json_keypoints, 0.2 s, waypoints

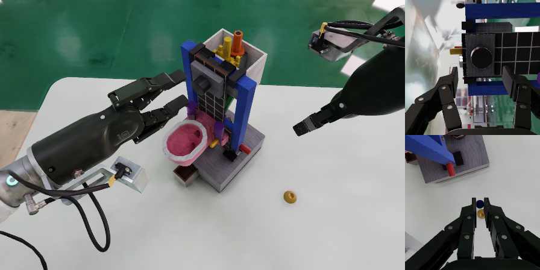R 480 -175 244, 20 25 -95, 52 -85 -11, 10. L 513 49 317, 60 -80 -1, 0 1 -100, 59. Camera 238 -3 651, 49 4 -87, 2 -100 -3
{"right": {"points": [456.2, -204.8, 357.2, 472.4, -161.8, 245.3, 488.3, -187.6, 241.8]}, "left": {"points": [440.4, 144.7, 318.7, 512.7, 49.5, 278.2, 513.0, 48.7, 356.8]}}

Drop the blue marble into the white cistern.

{"right": {"points": [470.8, -197.0, 401.0, 497.4, -150.0, 293.3, 509.2, -166.0, 291.1]}, "left": {"points": [440.7, 144.5, 318.6, 513.0, 49.3, 277.9, 513.3, 48.4, 356.7]}}
